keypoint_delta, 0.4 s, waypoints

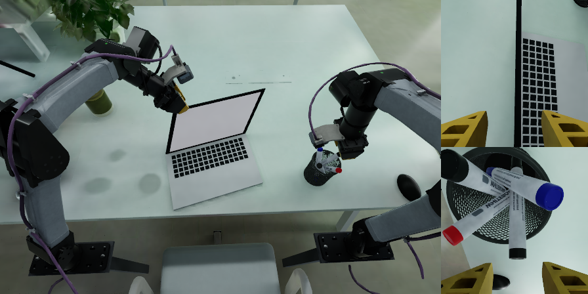R 362 577 333, 15 98 -8, -5 9 99, 33. L -105 525 459, 67 74 5, 32 -23 -92, 37. Camera 720, 1 86 51, 100 -1 0

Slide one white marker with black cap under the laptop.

R514529497484502506484501497 L536532503494506498498504490
